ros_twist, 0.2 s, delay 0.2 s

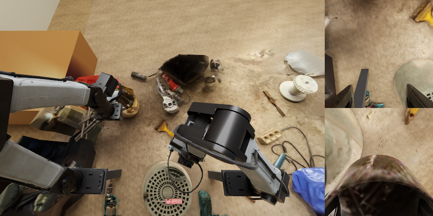R 111 -112 282, 2 4 -100, 92 -39 0, 79. L 255 225 434, 3 0 -100, 0 -100 0, 55. Camera 55 -1 1045, 37 2 -93, 1 -100 -1

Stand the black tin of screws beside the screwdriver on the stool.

right_twist: {linear: {x: -0.117, y: 0.055, z: 0.003}, angular: {x: 0.00, y: 0.02, z: 0.50}}
right_gripper: {position: 0.039}
left_twist: {linear: {x: 0.000, y: 0.000, z: 0.000}, angular: {x: 0.00, y: 0.00, z: 0.00}}
left_gripper: {position: 0.055}
